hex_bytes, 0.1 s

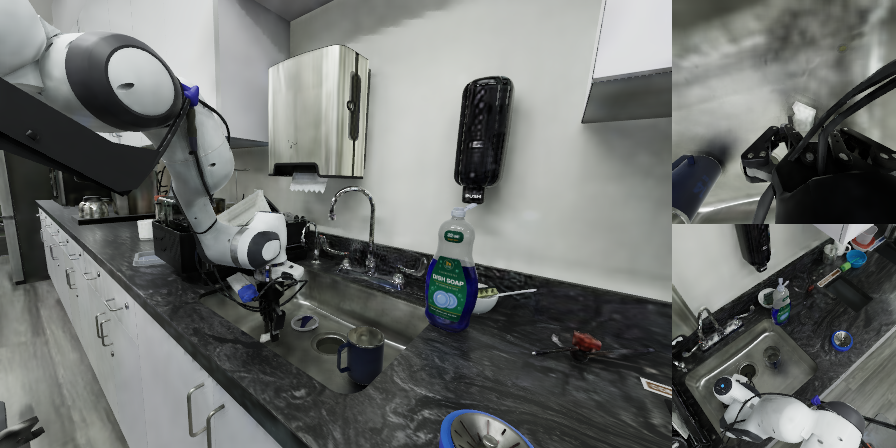R -168 439 712, 1 100 -1, -57 1 82, 43. Camera 471, 1 16 99, 100 -3 0

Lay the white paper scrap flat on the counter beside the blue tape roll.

7F47CF7B2800800800F79
